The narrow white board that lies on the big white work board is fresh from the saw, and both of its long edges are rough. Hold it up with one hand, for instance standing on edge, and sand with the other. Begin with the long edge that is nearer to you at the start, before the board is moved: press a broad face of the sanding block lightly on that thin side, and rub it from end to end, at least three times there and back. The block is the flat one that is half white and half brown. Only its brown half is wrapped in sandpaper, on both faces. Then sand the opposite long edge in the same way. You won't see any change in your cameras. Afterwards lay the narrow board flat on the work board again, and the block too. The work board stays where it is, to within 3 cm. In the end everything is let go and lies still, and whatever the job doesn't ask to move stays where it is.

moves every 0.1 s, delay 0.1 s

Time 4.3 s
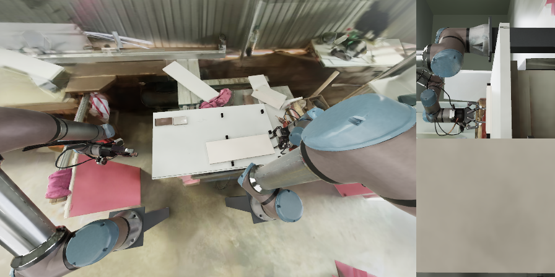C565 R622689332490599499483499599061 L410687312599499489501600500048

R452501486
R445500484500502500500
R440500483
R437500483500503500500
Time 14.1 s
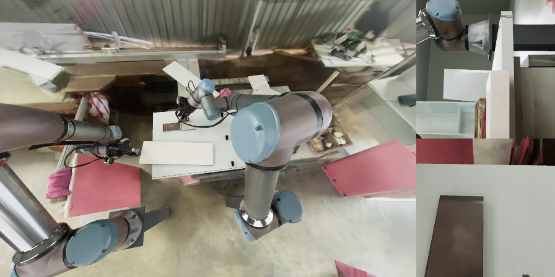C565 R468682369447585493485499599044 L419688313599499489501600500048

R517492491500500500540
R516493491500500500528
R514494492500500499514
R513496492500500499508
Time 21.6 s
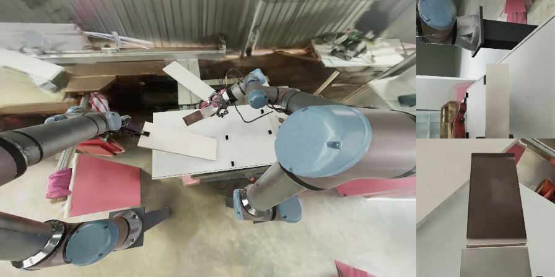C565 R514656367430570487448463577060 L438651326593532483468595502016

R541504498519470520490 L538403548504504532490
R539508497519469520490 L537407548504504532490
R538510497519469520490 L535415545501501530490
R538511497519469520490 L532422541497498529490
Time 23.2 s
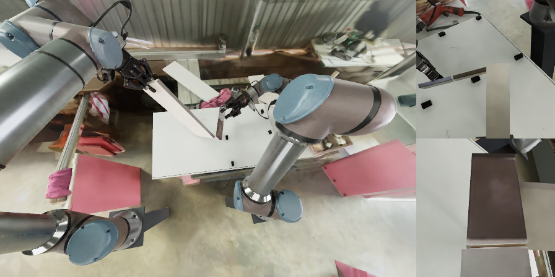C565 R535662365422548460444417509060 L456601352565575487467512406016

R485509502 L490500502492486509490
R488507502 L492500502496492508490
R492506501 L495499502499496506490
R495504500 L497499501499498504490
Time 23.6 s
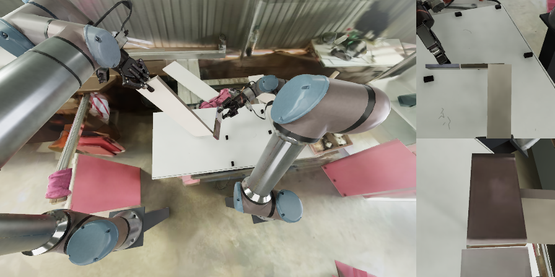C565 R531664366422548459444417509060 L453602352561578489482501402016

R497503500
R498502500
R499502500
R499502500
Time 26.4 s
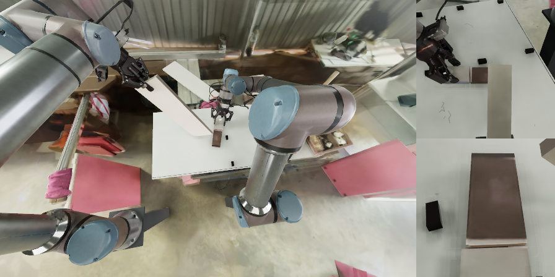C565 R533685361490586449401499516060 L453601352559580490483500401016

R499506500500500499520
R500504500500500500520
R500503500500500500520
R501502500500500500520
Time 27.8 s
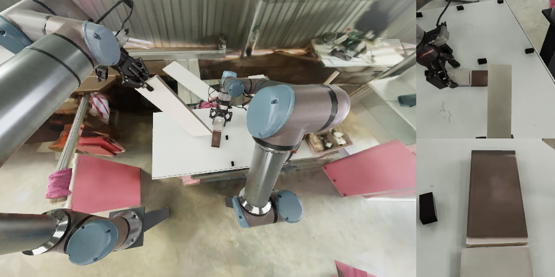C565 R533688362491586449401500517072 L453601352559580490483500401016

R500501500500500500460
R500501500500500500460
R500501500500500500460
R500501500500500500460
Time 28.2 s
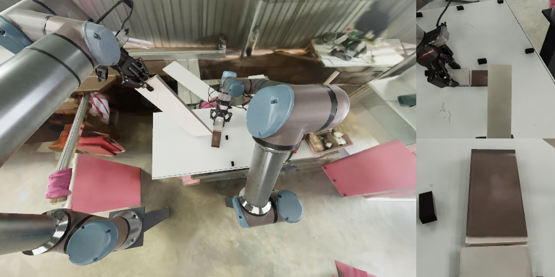C565 R533688362491586449401499517061 L453601352559580490483500401016

hold
R502497499
R503493499
R506483498
R510474498
R511466498501500506490
R512463498502500512490
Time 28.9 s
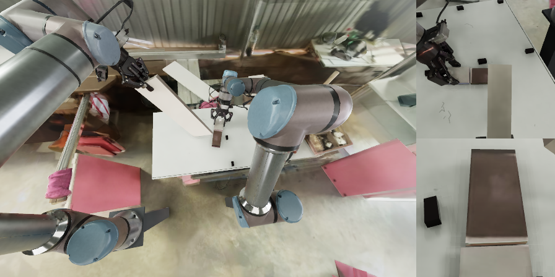C565 R534686361491586449401499517061 L453601352559580490483500401016

R510464498504501524490
R509466497505501534490
R506469498507501542490
R503471499508502547490
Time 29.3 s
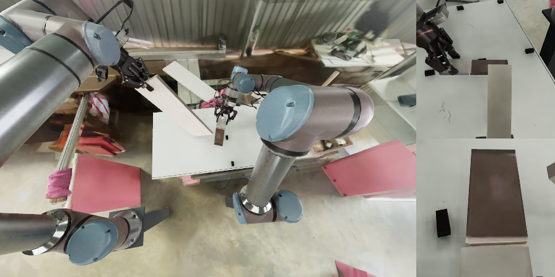C565 R536678361476584451403483517061 L453601352559580490483500401016

R496473502508502548490
R491474504508502547490
R486475506508503545490
R482476507507503543490
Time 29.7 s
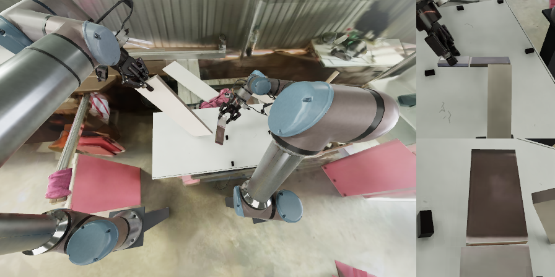C565 R536672361445571456417446516061 L453601352559580490483500401016

R484481507506502536490
R486486506505502529490
R491490505503501519490
R494494503502501512490
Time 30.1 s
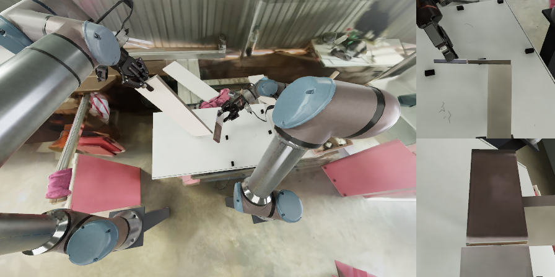C565 R532667362425553461438422513061 L453601352559580490483500401016

R497496502501501506490
R499498501501501503490
hold
hold
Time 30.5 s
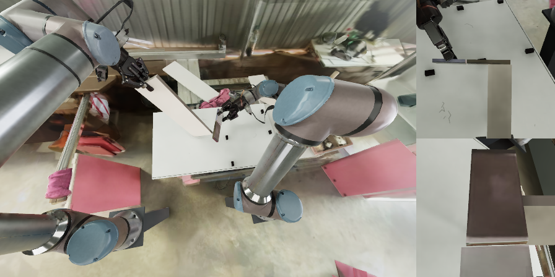C565 R531666363421548462444418513061 L453601352559580490483500401016

hold
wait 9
R494504502
R488508503499499500490
R485511504
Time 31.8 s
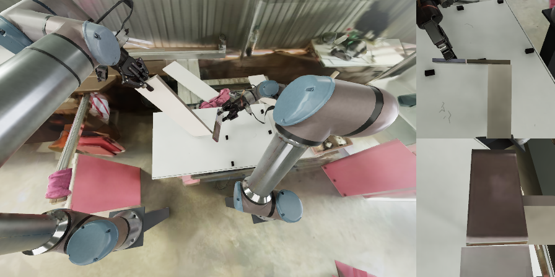C565 R531666363420548463445418513061 L453601352559580490483500401016

R484513504
R486511503501501500490
R489509503502503500490
R488501502502503500490
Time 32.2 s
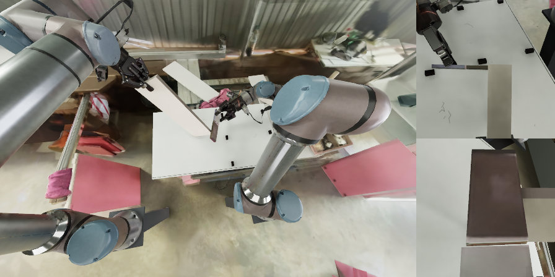C565 R527668364421548462445418512061 L453601352559580490483500401016

R487494502501503500490
R479476503
R471461505501502500490
R457441508
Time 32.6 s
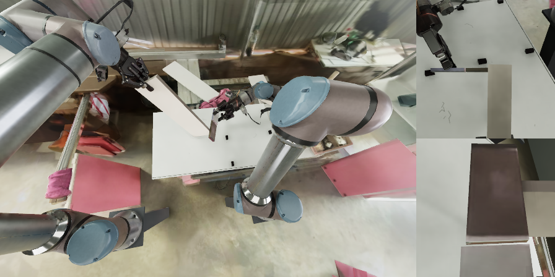C565 R524667364420548465445417513061 L453601352559580490483500401016

R447423511501502499490
R438410512
R432401513502502499490
R428397513
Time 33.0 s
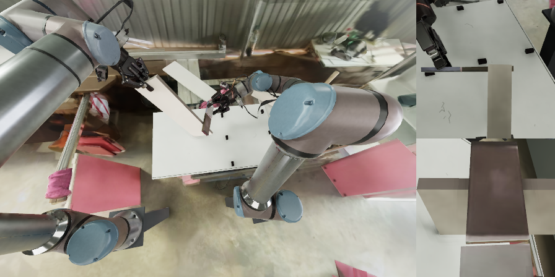C565 R513651367419549466445418513061 L453601352559580490483500401016

R427394513
R426393513501502500490
R426392512
R425392512501502500490
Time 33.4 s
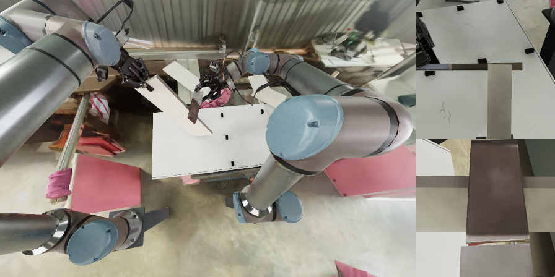C565 R496626371419550468444418513061 L453601352559580490483500401016

R425392512
R426394512502502500490
R427397512
R439415510
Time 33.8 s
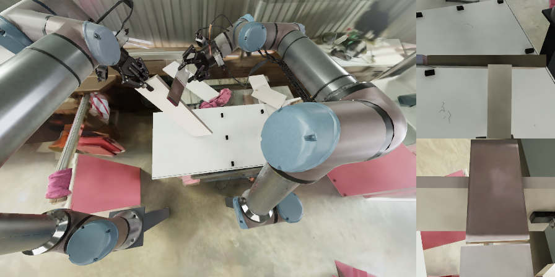C565 R478600374419550470444418513061 L453601352559580490483500401016

R450431508
R472464504500501500490
R491492501
R518529497501502500490
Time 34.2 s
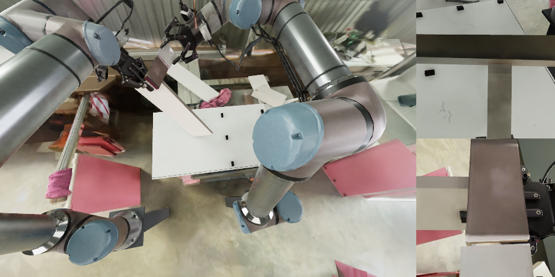C565 R466583376419550471445418512061 L453601352559580490483500401016

R538558494
R556581490
R566595487502502500490
R572603485
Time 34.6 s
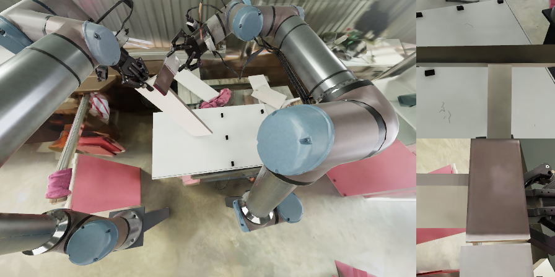C565 R473593376418551472445418513061 L453601352559580490483500401016

R575607484
R576609484501502500490
R577610484
R577610483501502500490
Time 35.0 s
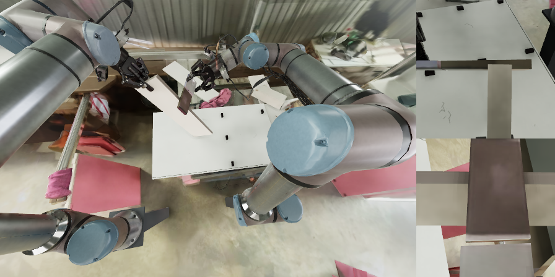C565 R491619372418551474445418513061 L453601352559580490483500401016

R577611483
R573607484501502499490
R570604484
R561591486501502499490
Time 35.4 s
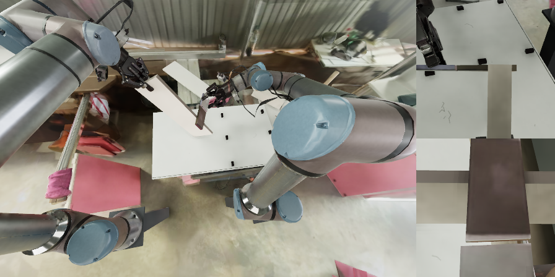C565 R509644368418551476445418513061 L453601352559580490483500401016

R553579488
R541561491
R530546493501501500490
R519530495
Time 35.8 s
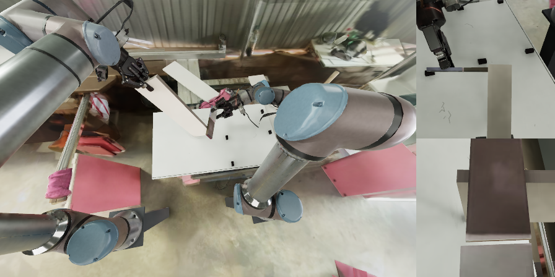C565 R522664365418552477444418513061 L453601352559580490483500401016

R511518497
R506510498
R503506499
R502504499
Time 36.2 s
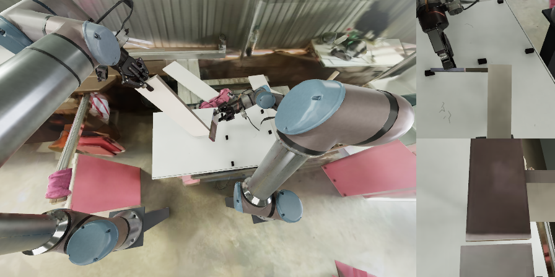C565 R525669365418552478445418512061 L453601352559580490483500401016

R501503499
R500502499
R500502500
hold
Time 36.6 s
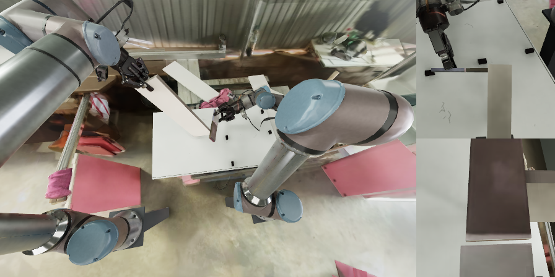C565 R526669364418552478445418512061 L453601352559580490483500401016

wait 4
R494492501501501500490
R489485501502502499490
R476465504503503499490
R464447506503503499490
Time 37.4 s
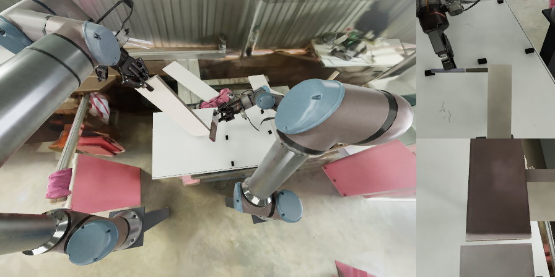C565 R525669365418552479444418512061 L453601352559580490483500401016

R448424509502503500490
R436406512
R427392513502502500490
R421384513
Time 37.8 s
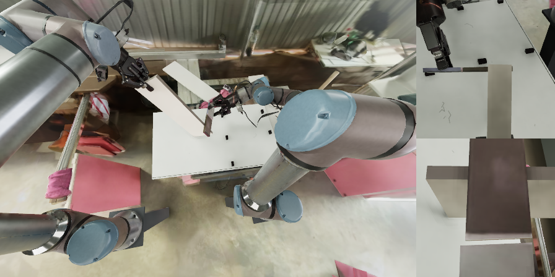C565 R514653367417553482444418512061 L453601352559580490483500401016

R418380513
R417378513502502500490
R416377513
R416376513
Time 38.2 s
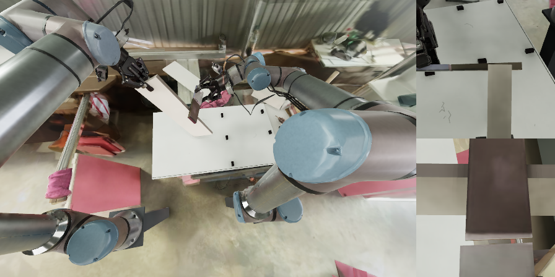C565 R495626371417554483444418512061 L453601352559580490483500401016

R416377513501502500490
R417378513
R429398511501502500490
R440415508
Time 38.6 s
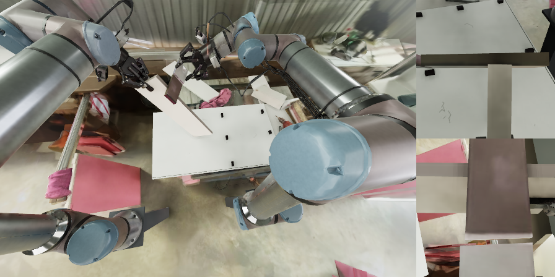C565 R476597375417554485444418512061 L453601352559580490483500401016

R467453503
R490486499501502500490
R520529494
R543561491
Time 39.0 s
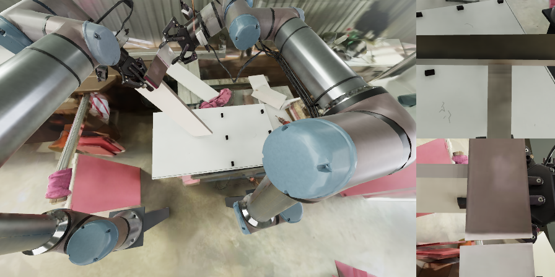C565 R466584377417554487444418512061 L453601352559580490483500401016

R561585487502502500490
R571599485
R576607483
R579610482502502500490
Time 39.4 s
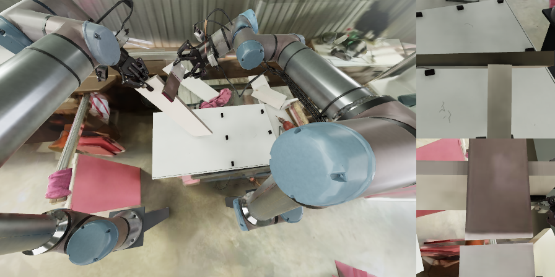C565 R478602375417555488444418512061 L453601352559580490483500401016

R580612482
R580613482
R580613482501502500490
R580613482
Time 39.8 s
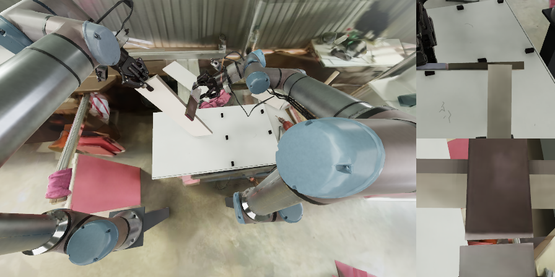C565 R497629371417555490444418512061 L453601352559580490483500401016

R580614482501502500490
R579613482
R567596484501502500490
R555580486
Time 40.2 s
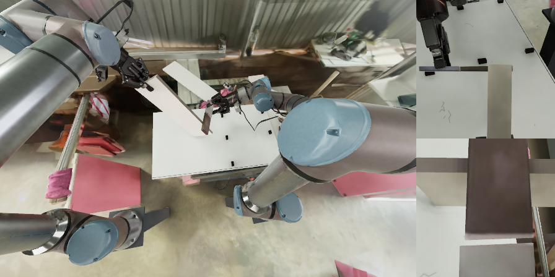C565 R516656367417555492444418512061 L453601352559580490483500401016

R529542491501502500490
R507510496
R477467503
R454433508501502500490
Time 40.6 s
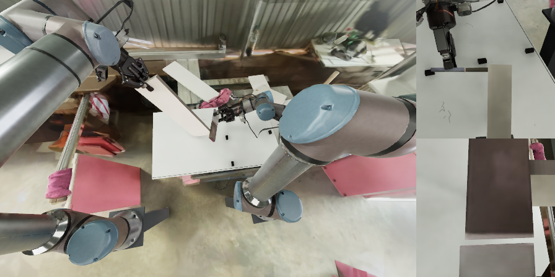C565 R525669365417555493444418512061 L453601352559580490483500401016

R435405512
R424389514502502500490
R418380514
R415376514502502500490
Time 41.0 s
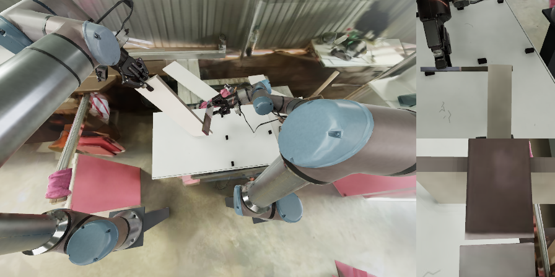C565 R512651368417556495444418512061 L453601352559580490483500401016

R414374514
R413373514502502500490
R415375513
R416377513502502500490
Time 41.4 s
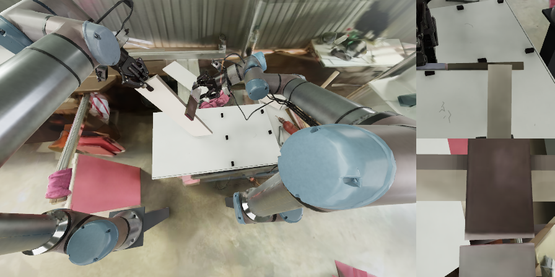C565 R492622372417556497444418512061 L453601352559580490483500401016

R425390511
R433404510
R449427507501502500490
R461445505
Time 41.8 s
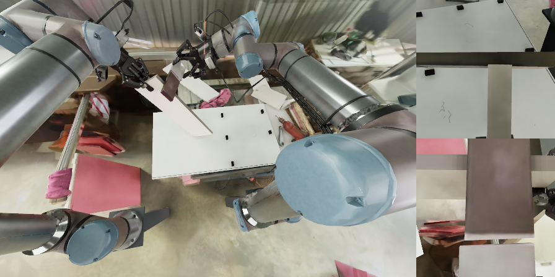C565 R474595376417556499444418512061 L453601352559580490483500401016

R475465503
R485479501
R492488500
R496494500
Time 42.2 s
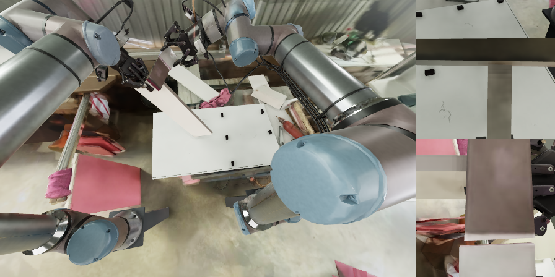C565 R467585377417556500444418512061 L453601352559580490483500401016

R498497500
R499498500
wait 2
R504506499
R509512498500501499490
R523532495
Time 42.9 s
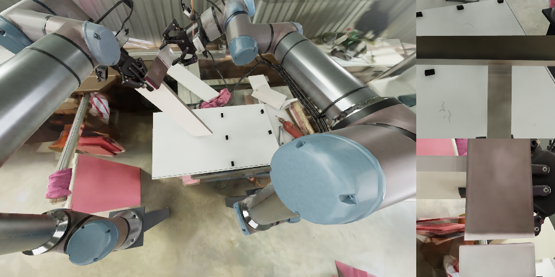C565 R466584377417556500444418512061 L453601352559580490483500401016

R536549493501501499490
R552572489501502499490
R564590487
R573602485502502499490
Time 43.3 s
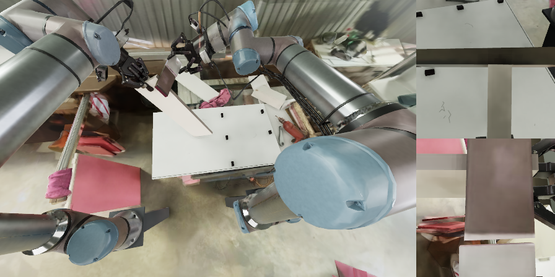C565 R473595376418557501444418512061 L453601352559580490483500401016

R578610483
R581614482
R582615481502502500490
R582616481
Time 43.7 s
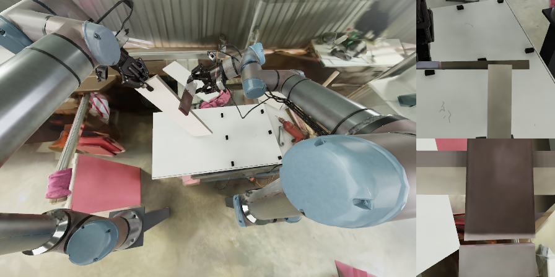C565 R491621373418558503443419512061 L453601352559580490483500401016

R582616481
R582617481501502500490
R581616482
R569599484501502500490
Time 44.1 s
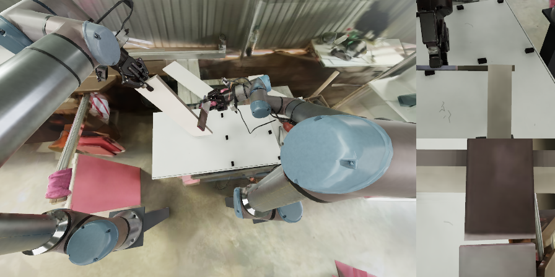C565 R511649369418558505443419512061 L453601352559580490483500401016

R557582486
R530544491
R508513495501502500490
R479471501
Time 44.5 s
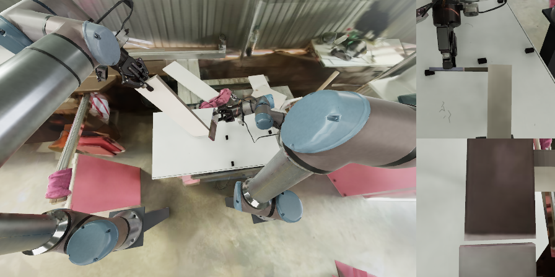C565 R525669366419558506443419512061 L453601352559580490483500401016

R457439506
R439412510502502500490
R429396513
R424388514
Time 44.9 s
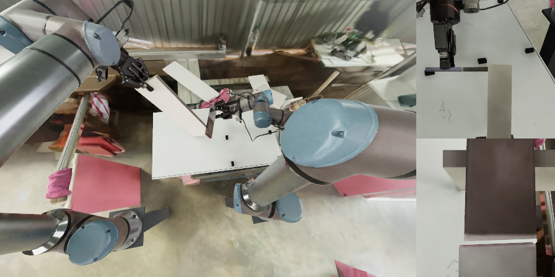C565 R517658367419558508443419513061 L453601352559580490483500401016

R421384513502502500490
R420382513
R419382512
R419382513502502500490
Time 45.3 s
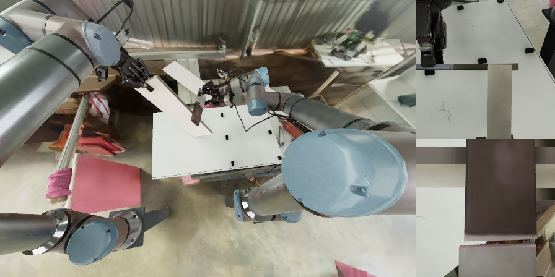C565 R499631371419558510443419512061 L453601352559580490483500401016

R419382512
R419383512
R420384512501502500490
R431402510
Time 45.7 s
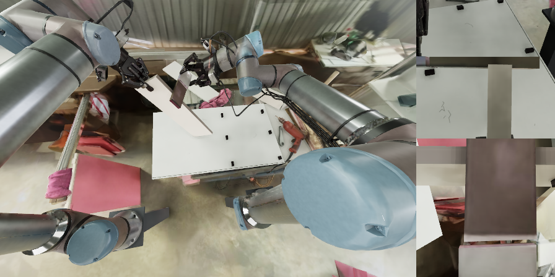C565 R480603375419558512443419512061 L453601352559580490483500401016

R443419508501502500490
R470457504
R493490500
R523534495501502500490
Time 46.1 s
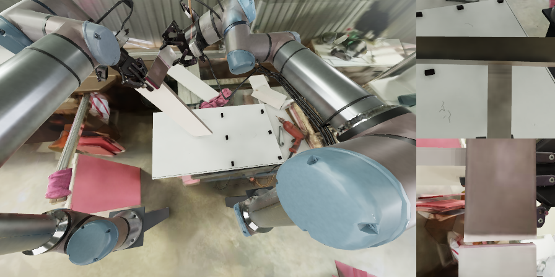C565 R466584377420558513443419512061 L453601352559580490483500401016

R547568491
R566593487502502500490
R577608484
R583616482502502500490
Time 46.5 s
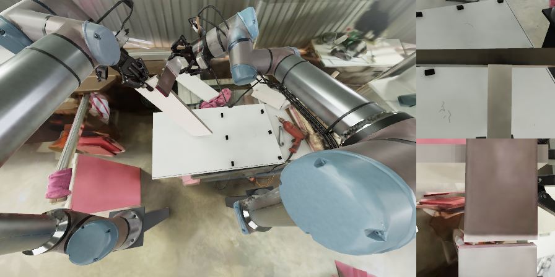C565 R474597376420558515443419512061 L453601352559580490483500401016

R585619481
R586621480
R586622480502502500490
R585620480
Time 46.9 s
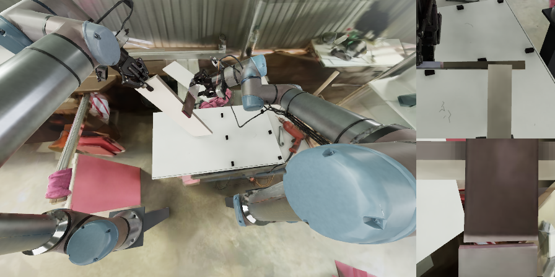C565 R495625372420558516443419512061 L453601352559580490483500401016

R583619480
R574606482501502500490
R565594484
R550572487501502500490
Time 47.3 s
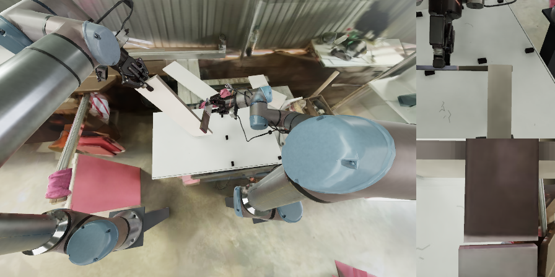C565 R514653368421558518443419512061 L453601352559580490483500401016

R537554490
R523535493
R514520495
R507511497
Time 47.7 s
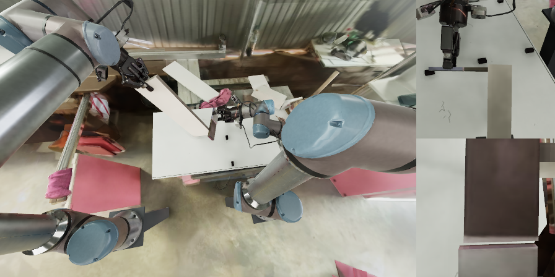C565 R524667366421558520443419512061 L453601352559580490483500401016

R503505498
R502503498
R501502499
R501501499
